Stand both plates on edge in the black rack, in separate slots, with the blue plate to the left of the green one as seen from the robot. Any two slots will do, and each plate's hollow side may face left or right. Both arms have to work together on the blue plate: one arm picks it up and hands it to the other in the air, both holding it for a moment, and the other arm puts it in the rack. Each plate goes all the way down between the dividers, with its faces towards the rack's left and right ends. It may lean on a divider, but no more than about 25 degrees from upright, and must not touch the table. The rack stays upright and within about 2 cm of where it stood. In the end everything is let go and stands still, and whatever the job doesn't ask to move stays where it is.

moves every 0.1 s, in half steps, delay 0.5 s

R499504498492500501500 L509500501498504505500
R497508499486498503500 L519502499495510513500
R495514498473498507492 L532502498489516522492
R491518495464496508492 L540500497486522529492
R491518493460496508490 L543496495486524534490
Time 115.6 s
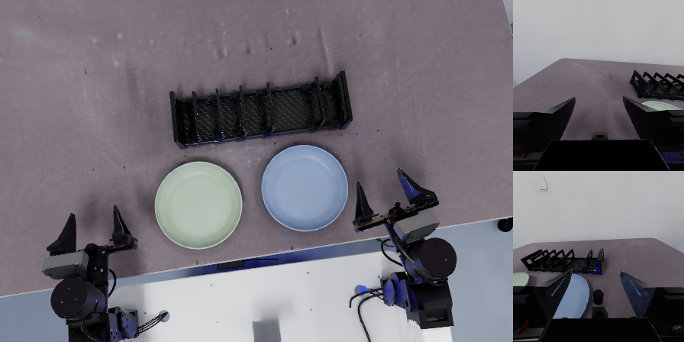C581 R562699277469518593595515529088 L418704257487527595598493516088

R493520492460494508494 L543498493487524536494
R493520492459496510491 L541500490485524537491
R490522491459494510493 L539500489487524536494
R490522491459494510491 L538500487487524536491
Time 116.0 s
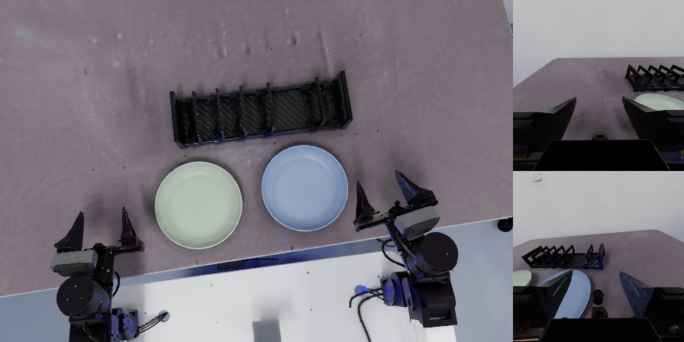C581 R562701276468528590594520527083 L423706257493531595600501507083

R490520491458494508494 L537500485487524536494
R490518491458496508491 L537500485486522534491
R490520491458496508494 L533500485488522533494
R490520491459496510491 L532500483488522533491
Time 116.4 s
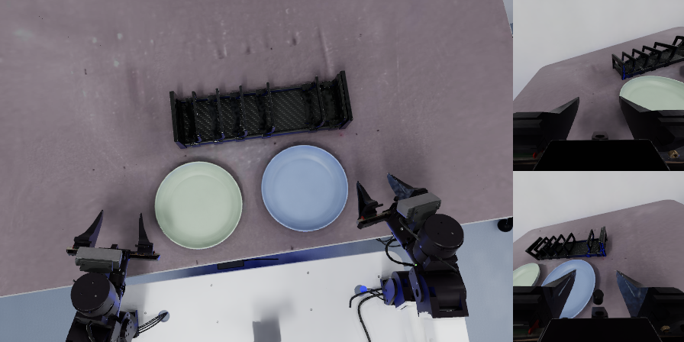C581 R561705275464549579592531523072 L432707256503539592597521488072

R490520491459496510494 L534502482488524533494
R492518490458494508491 L533502480486524534491
R492518490458494508494 L531502481488524533494
R491518489458494508492 L531502481488524533492
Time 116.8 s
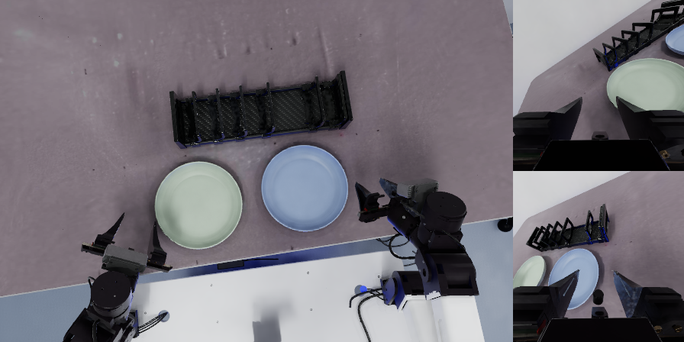C581 R559709273459566563590541515061 L441708253509550586587539469061

R489518489461494510494 L528504480487524531494
R489518489461494510491 L530504479487524531491
R491518489459494510494 L530506479487524531494
R492514490466496507494 L530506479488524533495
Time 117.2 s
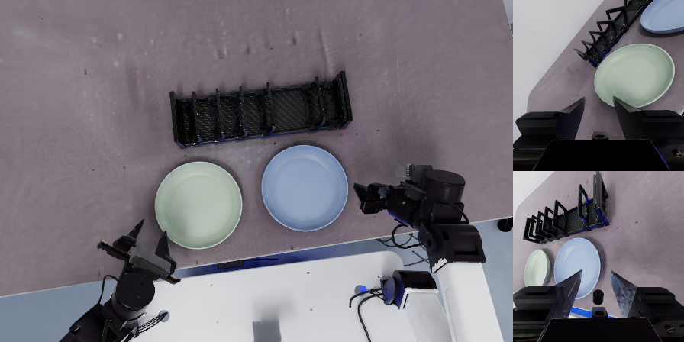C581 R558713272454578542587549504050 L448710249512560579570551451050

R494510490474496506500 L530506477488526533500
R495504493486498503500 L530506477487526531500
R496500495494498502500 L528504478488524529500
L520502485493516520500
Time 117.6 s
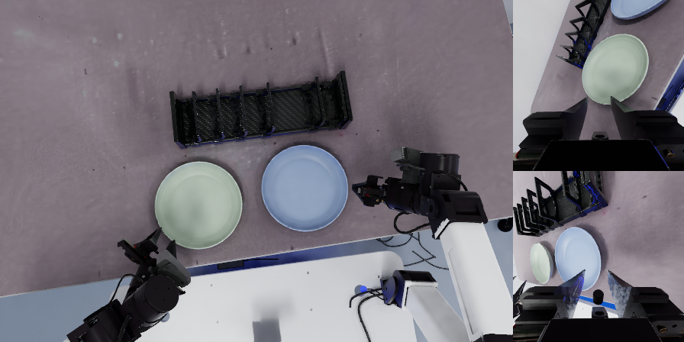C581 R556717270449584519585553493040 L454712244511570571549558435040

L516502487493514516500
L517500489493512516500
L517500489493512514500
L514502488495512513500
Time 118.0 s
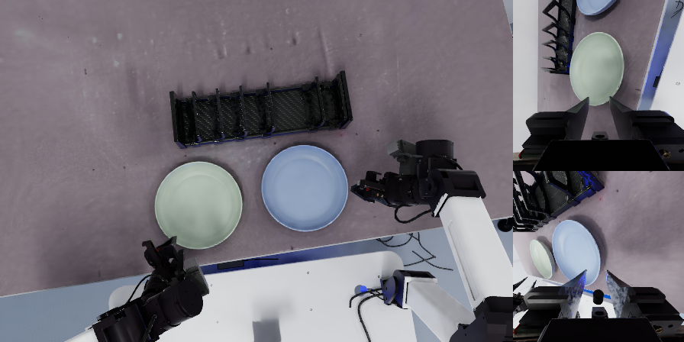C581 R556719268447584507583554486036 L460715240507578562525559423037

L511500491495510509500
L511500491495508509500
L513500490494508511500
L513502490494510511500
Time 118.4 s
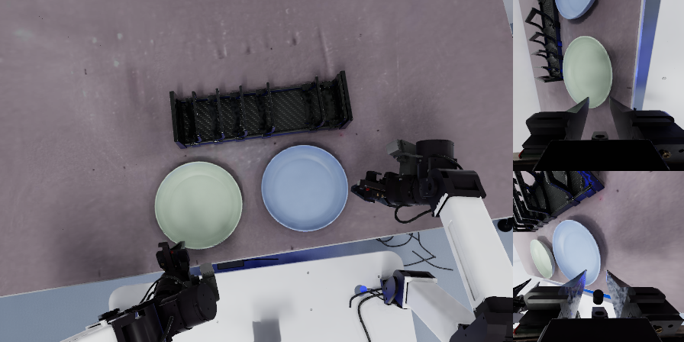C581 R556718268447584507583554486036 L463716237503581558512557419037

L508498494496508506500
L505496496
L504496498
L504496498
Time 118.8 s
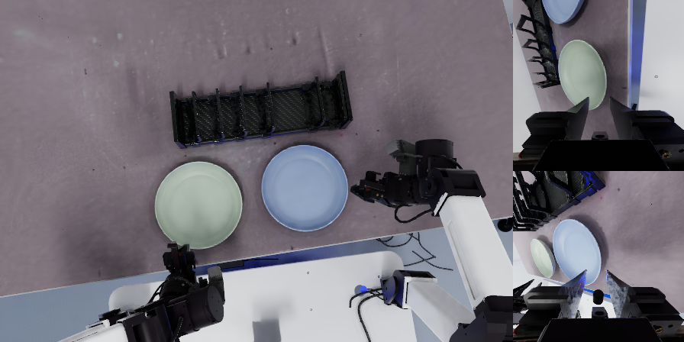C581 R555718268446584506583554487036 L465717236501583556504555417037

L504496498
L504496498
L504496498
hold
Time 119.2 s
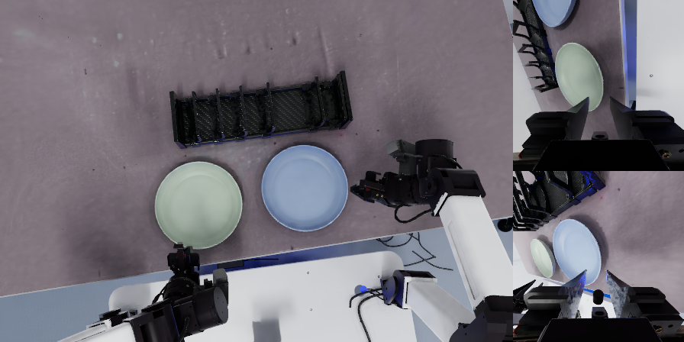C581 R555718268446584506583554487036 L465717235500584554499554416037

hold
hold
hold
R491526499500500500493 L505524507500500500493
R482550499500500500493 L510548513498500501493
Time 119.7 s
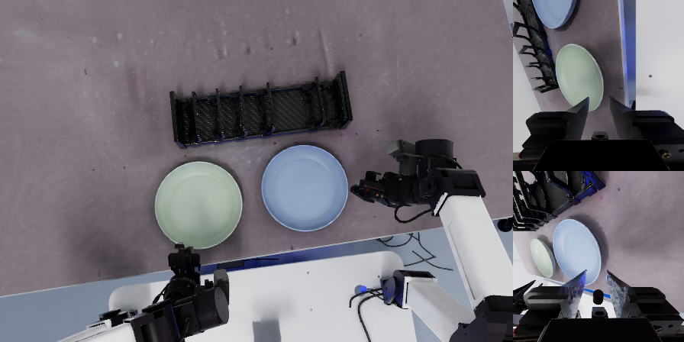C581 R555718268446584506583554487036 L466717235500584554498554416037

R473562502500502500492 L508560525498500501493
R468558511 L505558534
R479542513504502498488 L504542526501500497488
R494528511504504498489 L505524513503502497489
R502514506504504498478 L503512503501500497478
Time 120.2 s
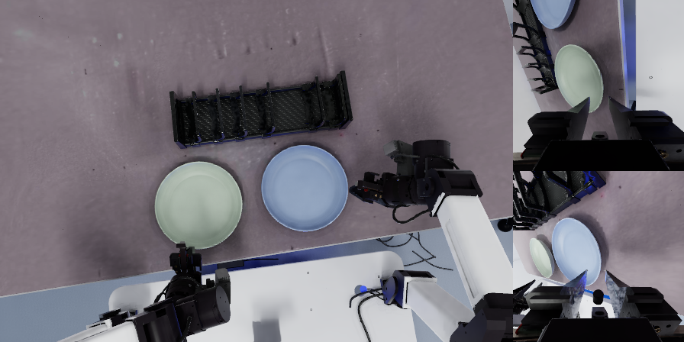C581 R554721268446584505583554487031 L466719235499585553498553415032

R503508501501502497483 L498506501500500500483
R503502501499502498495 L498504501500500500495
L497504499
L497504499
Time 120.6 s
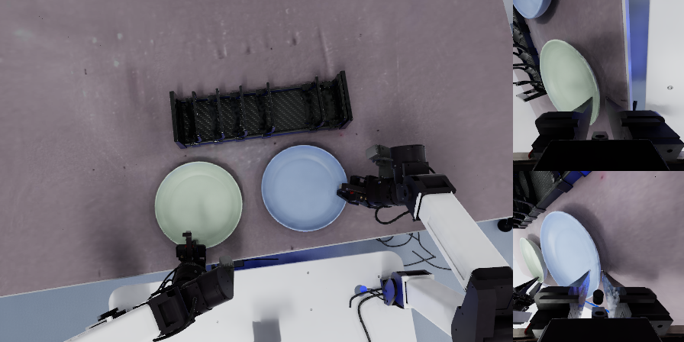C581 R549730268445584505583555488019 L467729240498585552498552415020

L497504499
R503482503509502496497 L501484497495496493497
R503462503517504493497 L505462496493492488497
R500432500527506491497 L514426503490484476497
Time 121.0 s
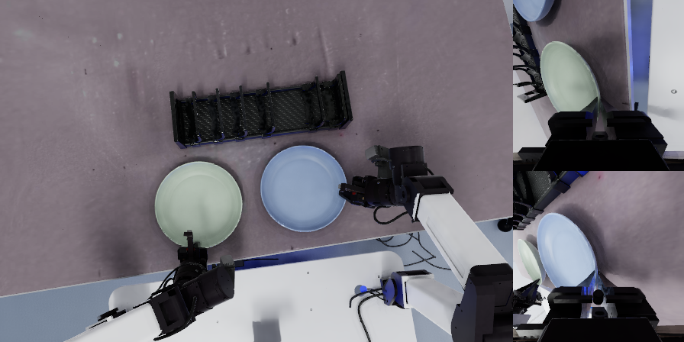C581 R549732268446584506583555487004 L467729240499585553498553415004

R500416496532508489497 L520402511489478468497
R502410499537510489497 L524396522488476466497
R503412503538510487497 L526402526486478467497
R505416511538510487497 L528412536488478466497
R506420515538510487497 L531416544488478466497
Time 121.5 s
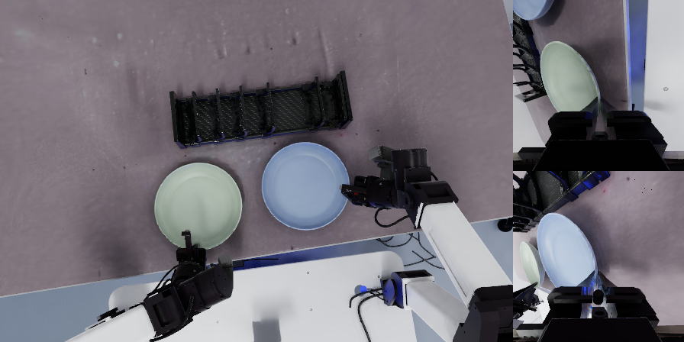C581 R550726269449585514584553491004 L468725239502587549502549413004

R508420520539512489497 L533418555487478464497
R510418524540512488497 L536420563487478462497
R511418526542512487497 L539426568487478462497
R509420529545512488497 L540430572487480462497
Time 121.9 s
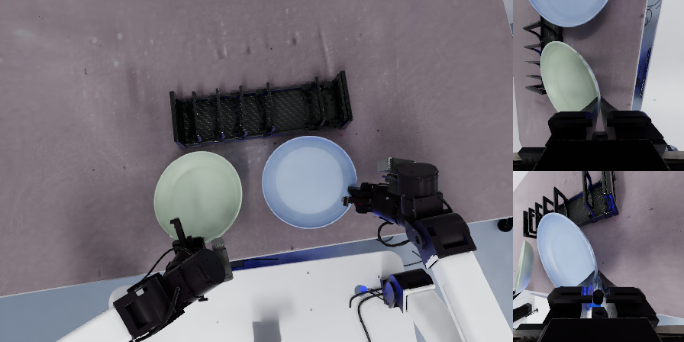C581 R550709270456582537588547500004 L473707244515589543525539411004

R508426531543512489497 L538440571490480465497
R508430531542510492497 L534448566491482467497
R509442527534508493497 L526458554494486474497
R509444527536508492497 L528460558493486473497
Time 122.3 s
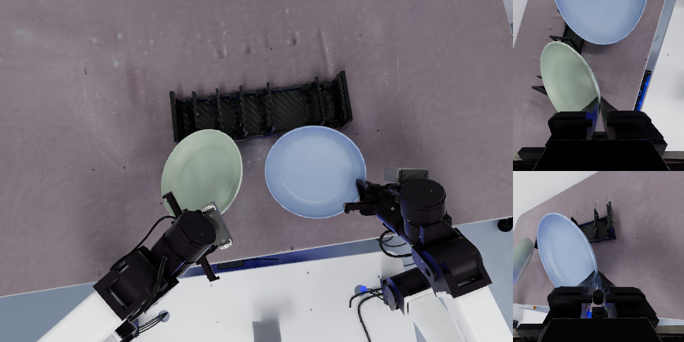C581 R551695272465574558592538506004 L479693255529588538545523414004

R507442527537510491497 L531458565492484471497
R507448523534508495497 L525464557496484474497
R509450522534508493497 L525464557495484472497
R507448523537510491497 L527462567492482469497
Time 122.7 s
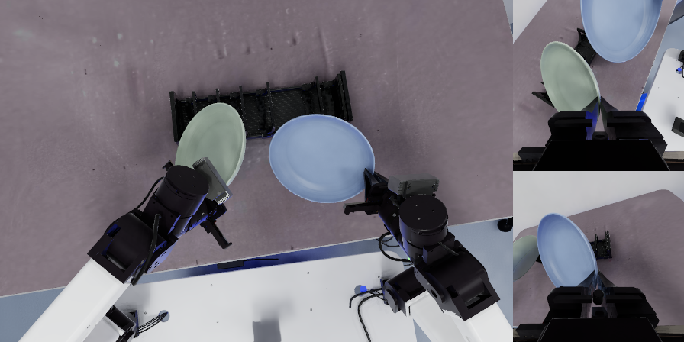C581 R552684276474561575595530509004 L485684267542584535558505419004

R506456519532508493497 L523468556496486474497
R508456519534508495497 L519470553495486472497
R508458519536508494497 L520466554494484470497
R506462515530508494497 L517470547497486477497
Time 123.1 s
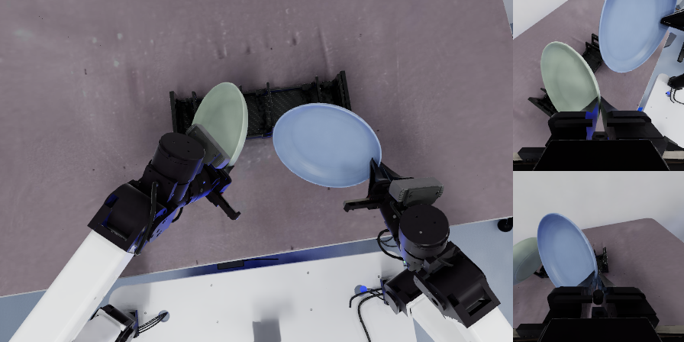C581 R553676280480547586597522511004 L489679277551579534566490425004

R507464512531508496497 L514472540497488477497
R506468510531508496497 L511472539496488476497
R506468508531508496497 L510474541496488476497
R505470507523506499497 L509476529500492483497
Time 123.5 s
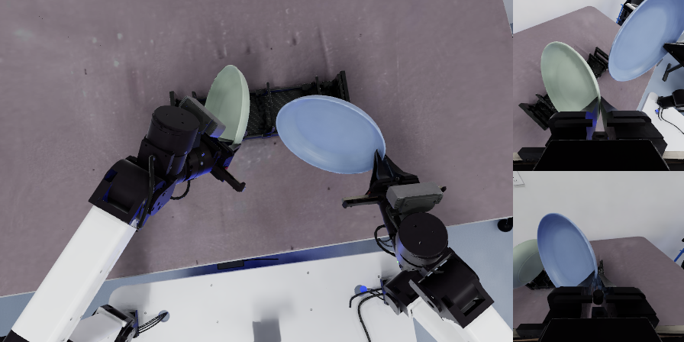C581 R554671283485532594598514511004 L492676287560572535570474434004

R506474504523506497497 L508478525500492483497
R505478502523506497497 L505478524499490481497
R505480502523506497497 L505478524499490481497
R504478500523504499497 L505482522497490482497
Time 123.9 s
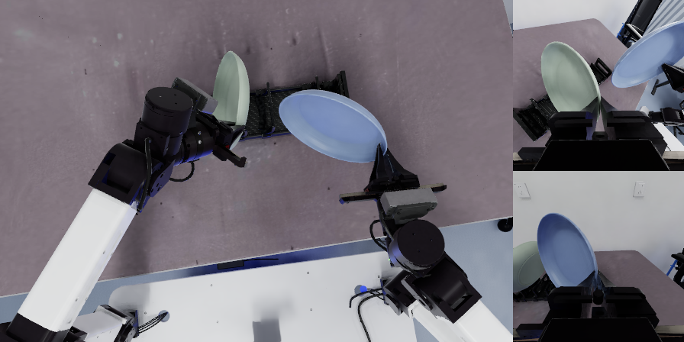C581 R555668286489517598599506510004 L494673294566566537572461442004

R504480500520504501497 L505486517498492486497
R502482499522504500497 L503488518498492484498
R504484498523506499497 L501486519497490482498
R504484498517504500497 L502486514499492487497
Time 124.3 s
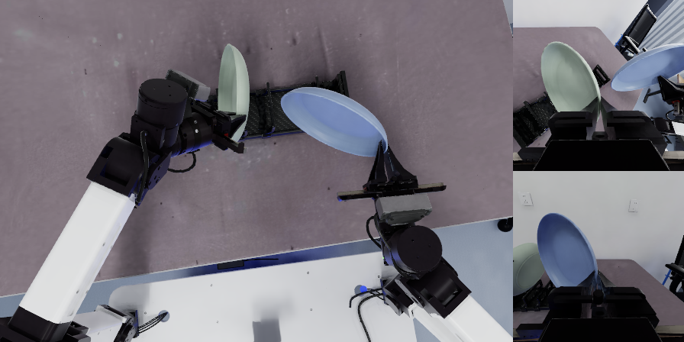C581 R555666286492506600600501508004 L494671297570560539570452447004

R506482498512504502497 L502488510504496494497
R504486498506502504497 L502490506
R504490498 L502490506
R502492499 L502488506
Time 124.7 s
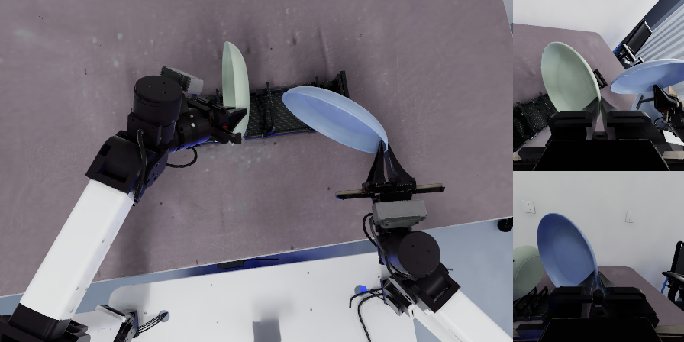C581 R555665287494495600600498506004 L495670299573555541569444453004

R502492499 L502486506
R502492499 L502490504
R502494499 L502492504
R502496499 L501494502
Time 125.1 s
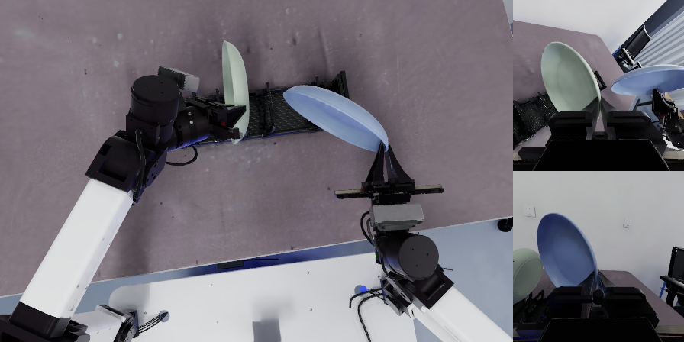C581 R555663287495491599600496505004 L494670300573554542568441456004

hold
hold
hold
hold
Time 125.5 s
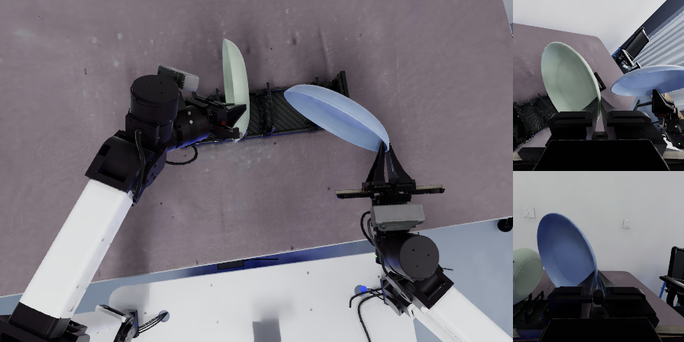C581 R555663287496490599600497504003 L495669301574552543567441455004

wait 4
L497516503
L492532506498502501498
L489550505
L491560499
L499564498498504505498
L504560500499504507498
L504550500499502509498
